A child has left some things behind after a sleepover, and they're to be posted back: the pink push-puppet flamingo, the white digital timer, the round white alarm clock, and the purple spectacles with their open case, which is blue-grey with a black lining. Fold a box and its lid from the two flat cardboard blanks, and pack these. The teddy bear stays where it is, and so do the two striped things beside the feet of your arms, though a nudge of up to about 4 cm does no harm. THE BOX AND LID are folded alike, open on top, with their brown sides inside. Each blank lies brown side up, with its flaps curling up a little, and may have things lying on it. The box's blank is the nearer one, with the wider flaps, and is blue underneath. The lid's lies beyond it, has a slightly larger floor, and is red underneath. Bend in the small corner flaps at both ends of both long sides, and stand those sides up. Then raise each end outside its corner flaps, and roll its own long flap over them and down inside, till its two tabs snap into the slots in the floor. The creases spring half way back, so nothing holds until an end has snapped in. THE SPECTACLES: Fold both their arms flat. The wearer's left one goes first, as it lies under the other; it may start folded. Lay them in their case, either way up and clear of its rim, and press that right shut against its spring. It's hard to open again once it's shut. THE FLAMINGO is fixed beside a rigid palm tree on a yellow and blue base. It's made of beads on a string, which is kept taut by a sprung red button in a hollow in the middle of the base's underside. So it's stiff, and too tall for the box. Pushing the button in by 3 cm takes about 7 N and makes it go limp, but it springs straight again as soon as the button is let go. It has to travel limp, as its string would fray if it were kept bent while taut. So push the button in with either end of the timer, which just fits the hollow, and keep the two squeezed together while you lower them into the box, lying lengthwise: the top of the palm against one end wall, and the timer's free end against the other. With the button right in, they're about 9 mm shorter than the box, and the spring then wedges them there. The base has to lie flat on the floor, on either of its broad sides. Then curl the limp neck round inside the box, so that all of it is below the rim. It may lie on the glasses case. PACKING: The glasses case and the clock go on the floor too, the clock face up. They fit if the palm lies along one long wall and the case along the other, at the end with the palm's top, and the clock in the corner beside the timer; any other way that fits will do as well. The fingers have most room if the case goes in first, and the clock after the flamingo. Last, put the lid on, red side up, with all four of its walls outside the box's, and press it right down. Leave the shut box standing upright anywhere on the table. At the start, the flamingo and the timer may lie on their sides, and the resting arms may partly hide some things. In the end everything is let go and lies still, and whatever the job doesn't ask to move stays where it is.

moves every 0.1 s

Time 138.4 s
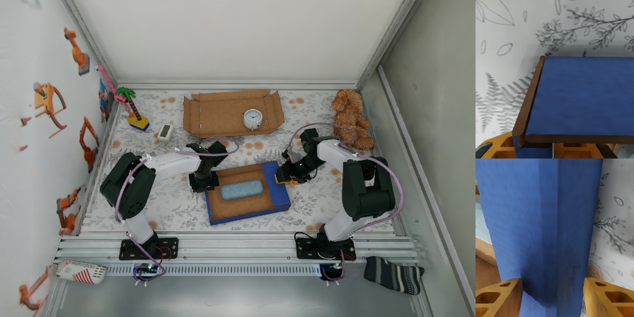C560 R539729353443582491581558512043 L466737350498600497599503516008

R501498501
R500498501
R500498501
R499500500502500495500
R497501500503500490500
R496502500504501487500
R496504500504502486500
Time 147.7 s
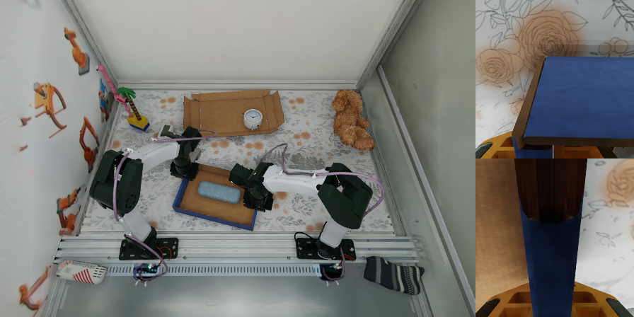C560 R516735330501600501596499471008 L448735363498600499596502471008

R492504498502504501493 L498504504500504499493
R495503500502503501493 L499503503500503498493
R497503501 L500503502
R498503501 L501503502
R498503501 L502503501
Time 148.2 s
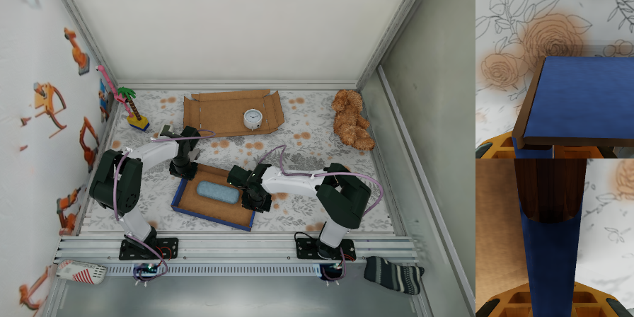C560 R514736330501600501595500469008 L447736363498600499595502470008

R499503501 L502503501
R499503501 L502503501
R499503501 L502503501
R499503501 L502503501
R499503501 L502502501
R499503500 L502502500
R499503501 L502501500
R500503501 L502501499
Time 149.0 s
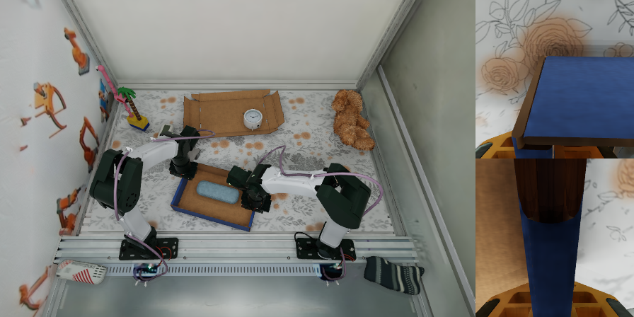C560 R514736330501600502595500468008 L447736364499600500595501469008

R500502501 L502501499
R500502501 L502501499
R500502501 L502501499
R500502501 L502501499
R500502501 L502501499
R500502501 L502501498
R501502501 L502501498
R501502501 L502501498
R501502500 L501501498
R501502500 L501501497
R501502500 L501501497
R501502500 L501501497
R501502500500500500514 L501501498499499500514
R501501500500500500510 L500500499499500500510
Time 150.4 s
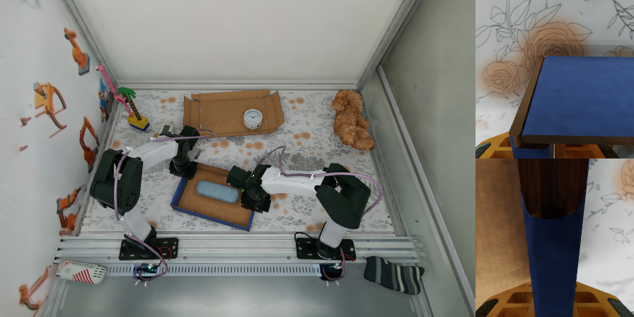C560 R513736330499600503594502467014 L447736364500600500595500468014

R501500500500500499524 L500500499500500500524
R506500497498499497515 L497500501501500502516
R509484495498499496508 L497483501501500502509
R512468493497499494500 L496467500
R512452493497499494500 L496451500
